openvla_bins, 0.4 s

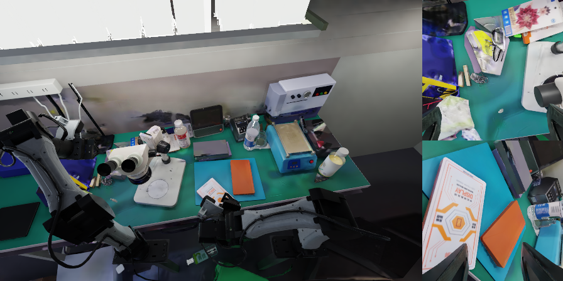R 50 238 744, -6 -29 95, 39 -89 -25, 51. L -459 40 678, -2 16 99, 100 -3 2, 98. Camera 862, -2 -62 -78

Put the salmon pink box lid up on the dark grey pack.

135 161 112 149 133 75 108 128 128 128 128 128 128 255
